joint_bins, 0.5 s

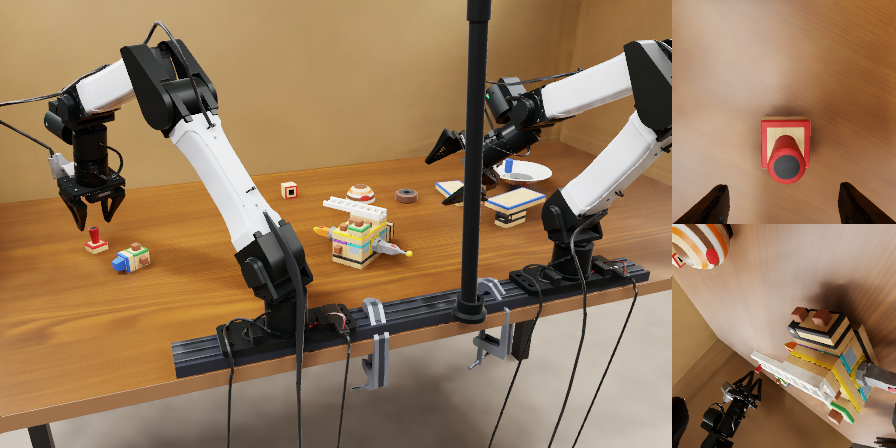R joints 5 55 28 -23 -38 95, 238 -120 134, 44 66 -60, -81 0 -59, 95. L joints 34 130 109 -55 0 3, 419 521 69, 22 12 -97, 49 -87 0, 52. Camera -722 420 517, 87 -30 -40, -33 -95 -1

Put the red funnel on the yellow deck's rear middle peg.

128 128 128 128 128 128 255 128 132 123 137 129 126 139
